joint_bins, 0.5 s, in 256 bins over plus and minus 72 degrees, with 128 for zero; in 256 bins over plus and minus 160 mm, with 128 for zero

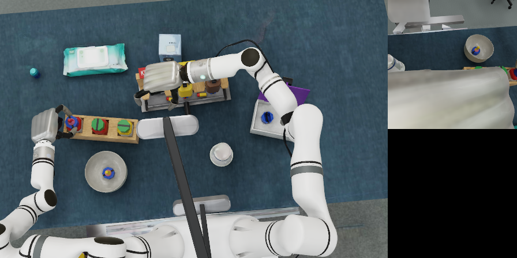R joints 78 -96 59 -32 157 60 105, 393 95 247, -67 26 -70, 23 96 13, 74, tips -22 82 133, -31 149 145, -32 81 87, -42 81 67, -56 83 54. L joints -16 -66 -22 -94 59 39 4, 398 365 118, 17 -64 -75, 97 24 1, 35, tips -3 93 122, 13 128 146, 18 80 84, 35 78 77, 50 82 63. Camera 63 27 1569, 18 -2 -98, -11 -99 0

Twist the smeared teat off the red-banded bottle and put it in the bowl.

128 128 128 128 128 128 128 198 128 128 128 128 128 128 128 128 128 128 128 128 128 128 128 119 114 127 103 73 180 165 0 128 128 128 128 128 128 128 128 128 128 128 128 128 128 128
